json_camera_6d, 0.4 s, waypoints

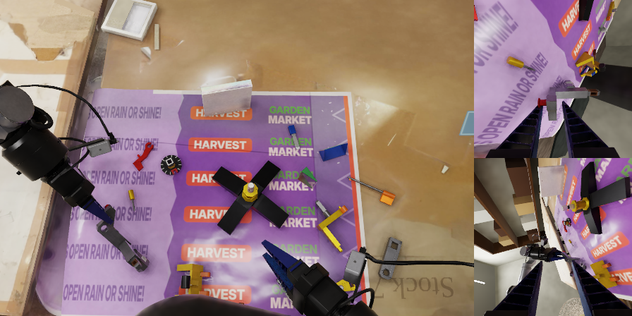R 54 162 675, -60 -59 54, 9 62 78, 49. L -269 122 807, 56 66 49, 50 20 -84, 34. Camera 862, 0 -34 -94
{"right": {"position": [0.054, 0.162, 0.675], "rotation": [0.796, -0.517, 0.314, 0.093, 0.617, 0.781], "gripper": 0.049}, "left": {"position": [-0.269, 0.122, 0.807], "rotation": [0.655, -0.722, 0.223, 0.504, 0.198, -0.841], "gripper": 0.034}}

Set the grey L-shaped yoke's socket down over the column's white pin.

{"right": {"position": [0.055, 0.162, 0.675], "rotation": [0.797, -0.516, 0.314, 0.092, 0.618, 0.781], "gripper": 0.050}, "left": {"position": [-0.267, 0.127, 0.810], "rotation": [0.658, -0.717, 0.231, 0.508, 0.196, -0.839], "gripper": 0.000}}
